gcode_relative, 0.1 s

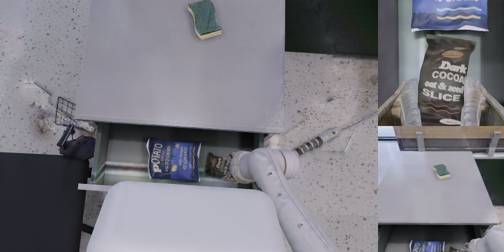R 251 -124 -155, 3 35 -94, 100 -3 2, 57. Camera 154 -5 917, 21 1 -98, 5 -100 0

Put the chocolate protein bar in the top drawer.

G91 G1 X0.5 Y-0.1 Z-15.3 A-0.1 B-0.1 C0.0 S17.6
